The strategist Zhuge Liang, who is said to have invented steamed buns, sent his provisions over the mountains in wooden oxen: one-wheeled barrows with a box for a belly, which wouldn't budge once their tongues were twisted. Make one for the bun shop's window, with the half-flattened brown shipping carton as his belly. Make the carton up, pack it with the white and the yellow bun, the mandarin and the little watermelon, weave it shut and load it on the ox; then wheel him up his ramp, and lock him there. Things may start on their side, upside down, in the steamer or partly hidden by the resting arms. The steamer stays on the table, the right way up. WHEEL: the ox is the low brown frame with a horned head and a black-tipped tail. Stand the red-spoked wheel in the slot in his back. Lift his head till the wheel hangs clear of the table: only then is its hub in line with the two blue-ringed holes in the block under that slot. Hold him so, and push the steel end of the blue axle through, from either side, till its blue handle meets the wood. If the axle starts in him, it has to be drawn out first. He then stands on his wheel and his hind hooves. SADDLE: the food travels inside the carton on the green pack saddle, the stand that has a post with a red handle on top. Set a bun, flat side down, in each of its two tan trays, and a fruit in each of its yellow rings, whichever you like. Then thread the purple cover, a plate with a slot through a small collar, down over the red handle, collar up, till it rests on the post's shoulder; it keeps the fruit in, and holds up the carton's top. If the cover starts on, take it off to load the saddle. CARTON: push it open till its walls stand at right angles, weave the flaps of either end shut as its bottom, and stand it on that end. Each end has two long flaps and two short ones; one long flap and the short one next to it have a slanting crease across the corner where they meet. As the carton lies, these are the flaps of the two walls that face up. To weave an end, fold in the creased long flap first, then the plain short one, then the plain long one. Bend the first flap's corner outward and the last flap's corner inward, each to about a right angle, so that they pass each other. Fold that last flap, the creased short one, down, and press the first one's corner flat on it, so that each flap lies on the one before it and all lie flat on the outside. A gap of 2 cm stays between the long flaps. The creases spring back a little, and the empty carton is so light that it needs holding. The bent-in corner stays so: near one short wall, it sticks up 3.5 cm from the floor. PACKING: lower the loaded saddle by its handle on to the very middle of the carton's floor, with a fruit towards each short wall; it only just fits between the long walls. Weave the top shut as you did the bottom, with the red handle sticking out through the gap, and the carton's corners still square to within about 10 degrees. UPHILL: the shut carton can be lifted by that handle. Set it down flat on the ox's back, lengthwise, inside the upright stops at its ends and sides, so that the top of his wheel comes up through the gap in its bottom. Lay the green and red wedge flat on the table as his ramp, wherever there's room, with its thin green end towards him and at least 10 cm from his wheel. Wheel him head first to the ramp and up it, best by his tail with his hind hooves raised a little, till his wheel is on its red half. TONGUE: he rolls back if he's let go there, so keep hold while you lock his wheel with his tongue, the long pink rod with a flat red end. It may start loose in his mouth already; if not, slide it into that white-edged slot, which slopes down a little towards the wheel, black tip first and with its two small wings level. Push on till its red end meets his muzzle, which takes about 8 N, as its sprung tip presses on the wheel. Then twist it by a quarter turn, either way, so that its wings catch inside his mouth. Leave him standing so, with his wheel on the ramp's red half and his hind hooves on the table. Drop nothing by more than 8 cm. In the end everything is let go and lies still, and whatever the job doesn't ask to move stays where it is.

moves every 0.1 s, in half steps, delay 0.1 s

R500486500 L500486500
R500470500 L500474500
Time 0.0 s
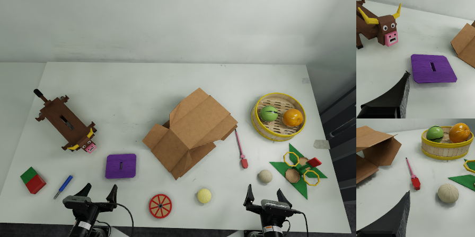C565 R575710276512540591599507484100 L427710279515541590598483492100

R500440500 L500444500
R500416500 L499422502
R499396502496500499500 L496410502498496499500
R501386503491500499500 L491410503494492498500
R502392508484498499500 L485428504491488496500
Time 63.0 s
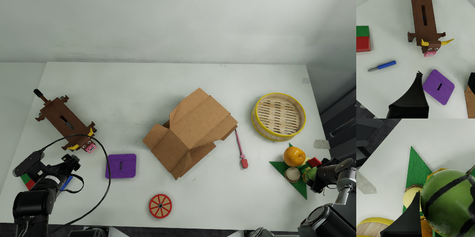C565 R629723288507599513434514426072 L408677290480580556577477560067

L546554510487524505500
R499500502499500502514 L548558511487524505500
R497500501499500502511 L552562512487526505500
R499500502499500502506 L551560511487524505500
R498490499 L552562512487526505500
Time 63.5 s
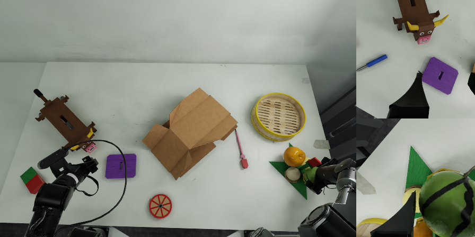C565 R629723288507599513434514426083 L419689292488585551587485546067

R499482497 L554564513485528507500
R501478496 L552560512487526505500
R502466494 L554562510487526505500
R502454494 L555564512487528505500
R505448493 L552560509487526505500
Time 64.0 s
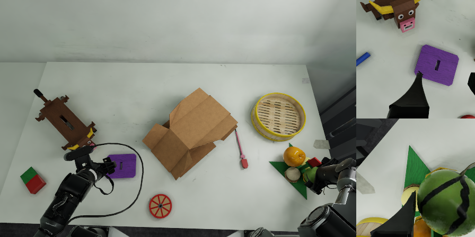C565 R628721288506599512434513426083 L430701295494590543595492531067

R504446491 L555562509485528507500
R505444489 L558564508484530506500
R504448488 L551558506487528505500
R505452489 L549560507488526504500
R504458491 L545560505489522502500
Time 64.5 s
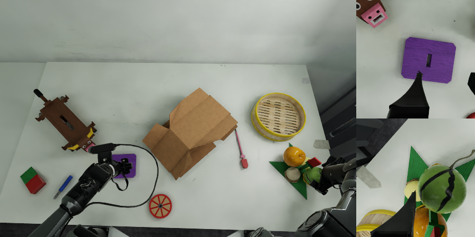C565 R629713287506599512433513427083 L440712297497594534599498514067

R504466491 L537552503490518500500
R505474493 L524548504493512500500
R503480495 L514544505496508499500
R505482496 L508540503
R504482498 L505534503
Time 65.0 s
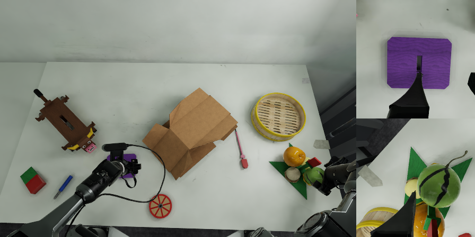C565 R629711286505599512433512427083 L445722299499595530600499506067

R504482498 L503528502
R504484498 L502524501
R504484498 L497524501
R504484498 L496524502
R504484498 L496522502
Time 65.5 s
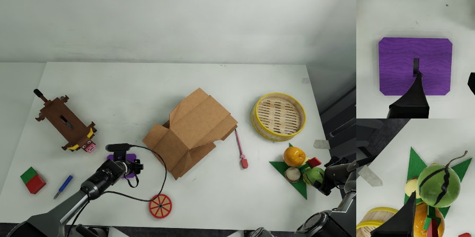C565 R629711286505599512433512427083 L446726300500595530600498504067

R504484498 L494518501
R502486497 L496514499
R502490497 L494510498
R501496498 L495506497
L493506495
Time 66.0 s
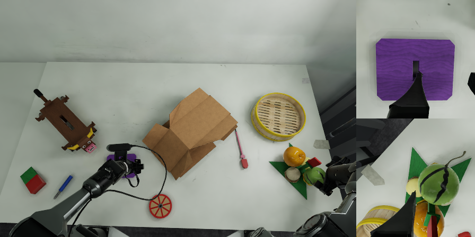C565 R629709286506599513433514427083 L446728301500595530600498504067

L493506495
L493506495
L495506497
L495506497
L495504497
L497504498
L497504498
L497502498
L497502498
L497502498
L497502498
L497502498
L497502498
hold
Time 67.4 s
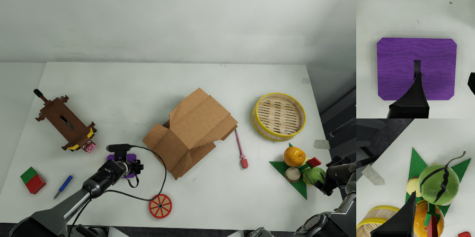C565 R629709286506599513433514427083 L446728300500596530600499504067

hold
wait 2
L501506503
L499512502
L498520503502502501500
L499522504
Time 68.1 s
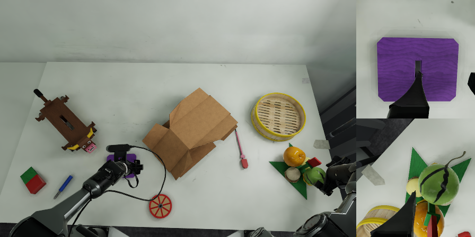C565 R629709286506599513433514427083 L445730301500595530600499504067

L499516504
L499514504
L499516504
L501516503
L501516503
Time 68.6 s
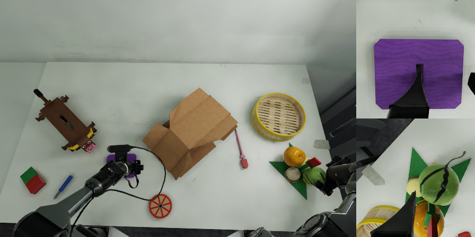C565 R629709286506599513433514427083 L445733302500595531600499504067

L499516504
L501512503
L502508501
L500504500
hold
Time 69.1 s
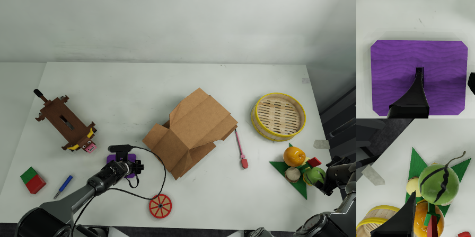C565 R629709286506599513433514427083 L445734302500595531600499504067

L501502498497500501494
L501502498497500501494
L500502500499500502488
L500502500499500502488
L501502498497500501488
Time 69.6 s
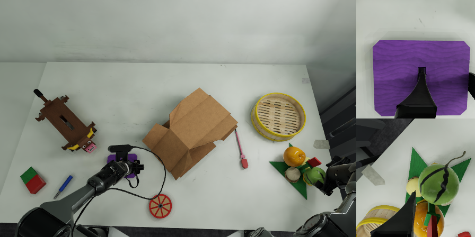C565 R629709286506599513433514427083 L445734302499595531600499504058

L501502498497500501494
L501502498497500501494
L500502500499500502494
L500502500499500502504
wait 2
R501486498502502497500 L501490498497500501490
R499472497505502493500 L501476498
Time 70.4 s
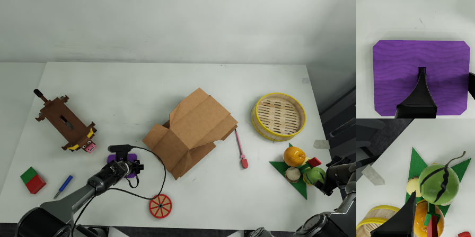C565 R629708286507599513434514427083 L445734302499595531600499504058

R499446497508502488500 L504450498499500497490
R498428496512502486500 L508426498500500493490
R488430496514502487500 L521418498500500483490
R478442497513502492500 L531422494498502474490
R453464501516500501500 L543428491496502463490
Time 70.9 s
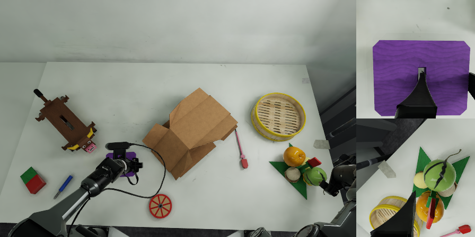C565 R628696285516597521435526428083 L447724302505596529600494504058

R431480505519498508500 L552430488496504456490
R412492507521496515500 L551438489498504457490
R404500509520494516500 L548444490498504460490
R403500510520492516500 L545446492499502463490
R403500510520490516478 L542446492501502464490
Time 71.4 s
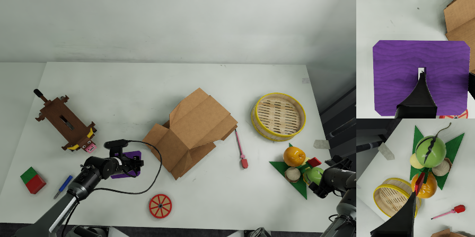C565 R612691285508593535434531431083 L455714299530592526595468504058

R404500509523490516478 L542446492501504464490
R404500509523490516490 L543446494501504467490
R431502508516492511500 L534456497503504475490
R433500509516492511500 L534454497502502472490
R427498510518490513500 L535450495502502470490
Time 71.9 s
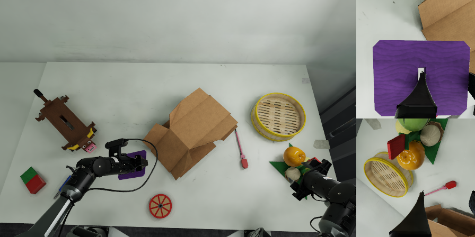C565 R596690286498588547435535432062 L462708298546585524587452504058

R413498510521488515500 L539446493501504467490
R435500509516490511500 L532454493503504475490
R434500510515488513500 L533452494502504472490
R427498510517486514500 L536448493502504470490
R416496510517482517500 L540444491502504465490
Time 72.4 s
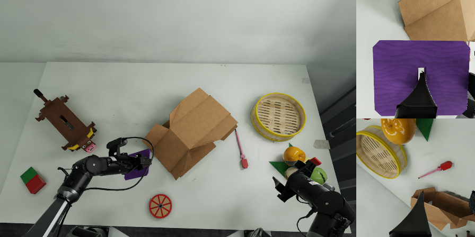C565 R581688287486581557438538431062 L467702297560576523578437505058

R411496509515480520500 L544438489502504462490
R408496509514478522500 L547436489501504460490
R422498507511482520500 L541444487501504464490
R422498507510480521500 L540444484501504464490
R418496506507478525500 L541444482500504461490
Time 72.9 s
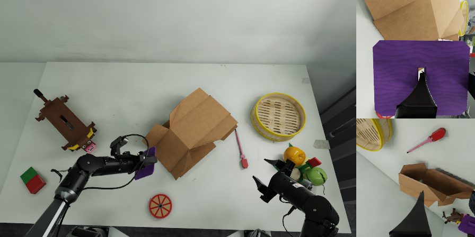C565 R563686288467572561444536426062 L475693296576561522562422505058

R422498507507478522500 L539446483501504464490
R421496506503478524500 L540442484500504461490
R418498506499474526500 L543438484501504460490
R431500505497480522500 L537444485502506465490
R428502506493478524500 L534448487503504468490
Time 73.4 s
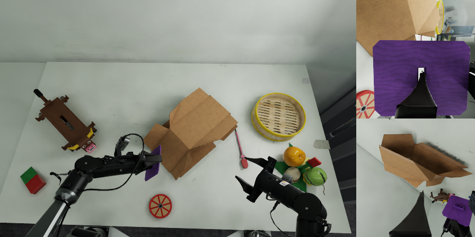C565 R547683289445563555453532418062 L481685295588543522543410507058

R421504506489476526500 L533452484502506470490
R432504507488480524500 L529460483501506474490
R429500507488480524500 L525464485502506477490
R422498507487476525500 L522470486502506480490
R433496509490480522500 L518474488500506483490
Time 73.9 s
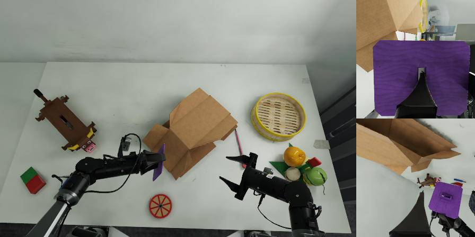C565 R532683289427556540464519409062 L485679294593531522530405506058

R430494510488480521500 L514480490501504488490
R423494510487480523500 L511484491501504491490
R424494508486482520500 L510486490500504493490
R419494507485482521500 L508488491502504494490
R421494509486482520500 L507488493502504494490
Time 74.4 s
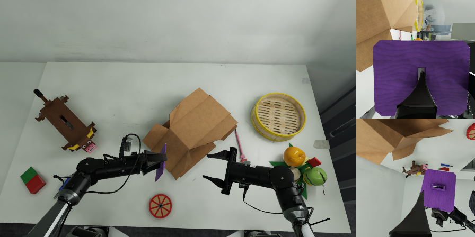C565 R517682290415547524476507403062 L486678294594528521528404507058

R433496509487486515500 L507488493502504494490
R441498508488490514500 L507488493502504494490
R448498508489492512500 L507488493502504494490
R452500506490492510500 L507488493502504494490
R458500508492494509500 L505490493502504494490
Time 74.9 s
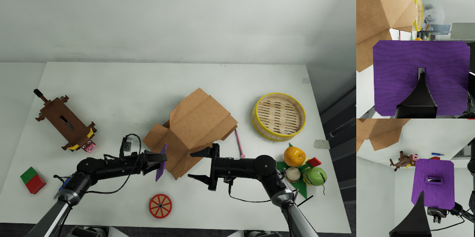C565 R505680290409540512486499401062 L487678293594527521527404506058

R465502508493496507500 L503492495
R477504506494498505500 L502496497
R479504505495498504500
R479506505493498503500
R477504506492498504500
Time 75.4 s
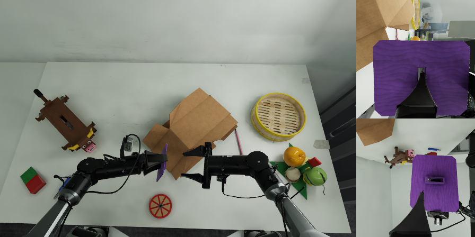C565 R501680290408537509489496401062 L487677293595526520525403505058

R477504506492498504500
R478504504492498504500
R483506503493498503500
R491506503
R493506503
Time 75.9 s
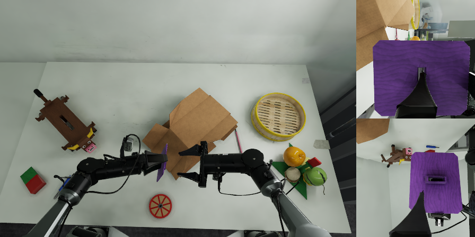C565 R498680291407535506491494401062 L487677293595525520525403505058

R493506503
R494506501
R494506501
R494506501
R494506501
R494506501
R494506501
R494506501
R496502499
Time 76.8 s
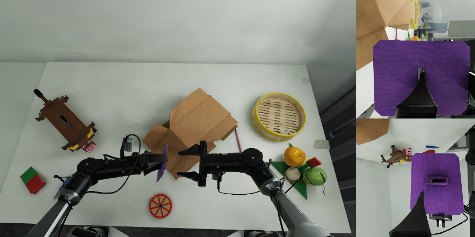C565 R497680291407535506491493401062 L487677293595525520525403505058

hold
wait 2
R490504500
R480506501
R468510504
R463512508
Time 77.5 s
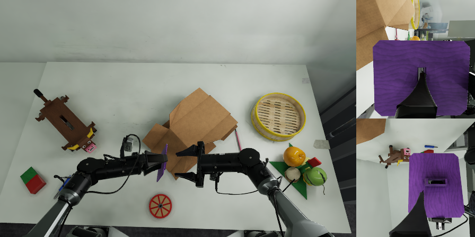C565 R494681291406535504492491401062 L487677293595525520525403505058

R473510508
R477510508
R478508507
R478508507500502500500
R480508508
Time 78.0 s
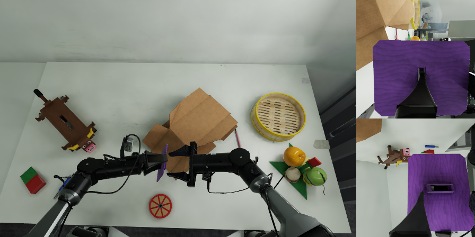C565 R489683291406535504492490401062 L487677293595525520525403505058

R488506506
R488506506
R487506505
R484506506
R488506506
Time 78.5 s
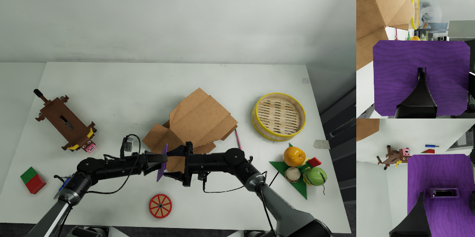C565 R485684292406535504492490401062 L487677293595525520525403505058

R494504505
R499502504
hold
hold
R499502504503502499460
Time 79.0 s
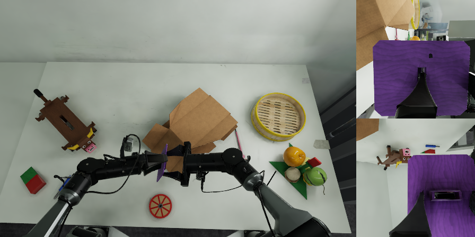C565 R485684292406535505491490401062 L487677293595525520525403505058

R499502504503502499460
R499500502502500501460
R498500499500500500462
R498500499500500500462
R499500497500500500462
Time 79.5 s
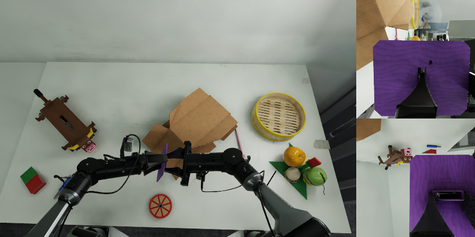C565 R485684293406535506490491401039 L487677293595525520525403505058

hold
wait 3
L500500500500498500514
L500500500500498500505
hold
hold
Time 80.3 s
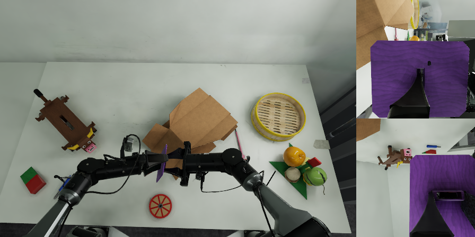C565 R484684292406535506491491401039 L487677293595525519524403505063

hold
hold
hold
L487496501
L478494497
L467492494
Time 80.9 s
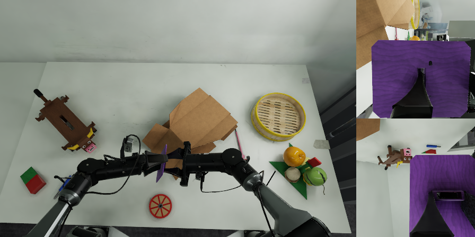C565 R484684292406535506491491401039 L486676293595525521524403506063

L459490489501502503500
L450488495501496506500
L444486500503488509500
L433496512501482516500
L423506520500478522500
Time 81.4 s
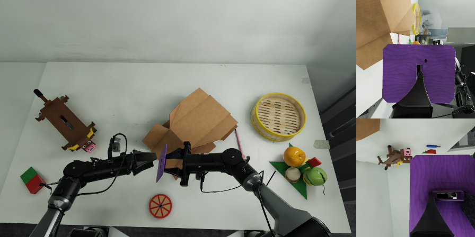C565 R484684292406535506491490401039 L476674294592528529527404507063

L436510519498482520500
L438512523497484522500
L435518528496484524500
L435518528494484523500
R510498500 L431522530493484524488
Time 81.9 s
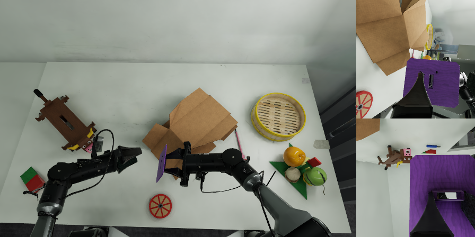C565 R484684292406535506491491401039 L462678300581542540539409516063

R517494500 L427524532489484526488
R523492499 L428526533487484525493
R537490499 L426530534485486526500
R550490498502500497490 L422532536485486526500
R554488496 L422530536485486526500
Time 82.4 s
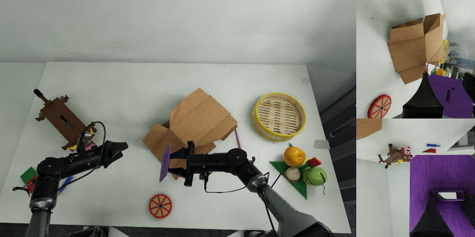C565 R490682292406534506491492401039 L448683306568558545551419528051

R551494496506500492490 L420532535483486525500
R548498497510500490490 L416532537482486526500
R546502497511500488490 L414532536482486526500
R548506497513500485490 L413532537482486526500
R548510497517500483490 L411532538482488526500
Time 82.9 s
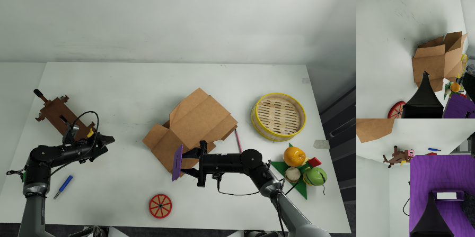C565 R499680291409539509490501400039 L433689313553573543560432541051

R548512497521500480490 L411532538482488526500
R533510498515500486490 L436522526486492520500
R536510501516502484490 L434522525488492521500
R540510501517502483490 L426524529487490523500
R549510503522502479490 L414528536485488526500
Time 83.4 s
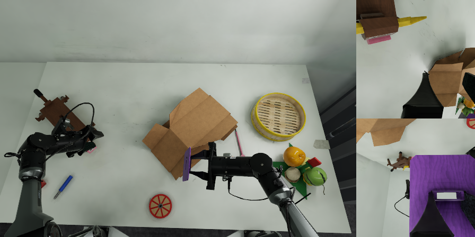C565 R507681290413547514491513401039 L420694319540583538566445551051

R538510505516502484490 L434522525488492521500
R538510505517502483490 L432522524488492521500
R542510502518502481490 L423524530488490524500
R549510503522504476490 L410528535486488527500
R538510505517504483490 L430522524490490522500
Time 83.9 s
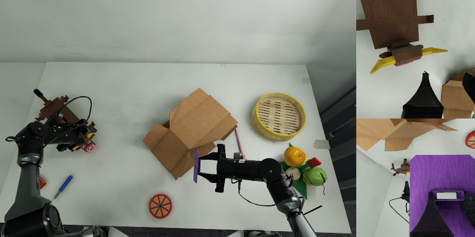C565 R515682289419555521493526404039 L408699325526591532570460559051

R539510507515504481490 L429520526490490522500
R543510508516504480490 L421520530490490525500
R550510508522504476490 L409524537489488529500
R539510507517504483490 L429518526491492523500
R541510507516504480490 L426518526493490524500
